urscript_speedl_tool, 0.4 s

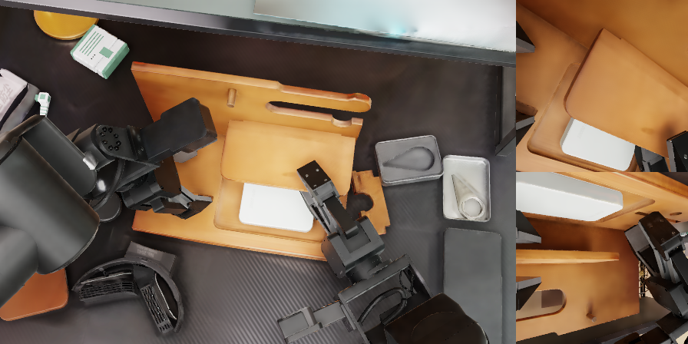R 65 764 238, -49 0 87, 0 -100 0, 34. L -85 809 253, 49 86 16, 31 1 -95, 62. Camera 834, 0 95 31, 100 0 0

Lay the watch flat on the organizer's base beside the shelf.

speedl(in_tool([-0.005, 0.006, -0.104, 0.00, 0.00, 0.00]), a=5) # right
rq_move(171) # right
speedl(in_tool([-0.029, -0.006, -0.108, 0.09, 0.06, -0.13]), a=5) # left
rq_move(111) # left
